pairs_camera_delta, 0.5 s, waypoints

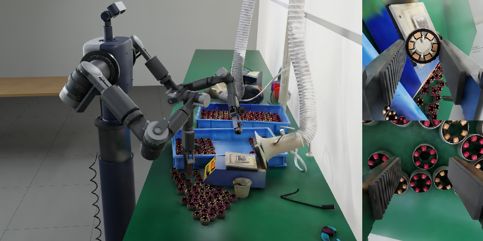R 30 217 1721, 0 94 35, 23 34 -91, 47. L 267 39 1858, 1 74 -67, -44 -60 -67, 33. Camera 869, 0 -94 -34

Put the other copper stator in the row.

R: position x=+0 y=+0 z=+0 rotation rx=+0.0 ry=-0.1 rz=+0.1 grip=+1 | L: position x=+73 y=+73 z=+153 rotation rx=+49.8 ry=+7.5 rz=-9.8 grip=-7
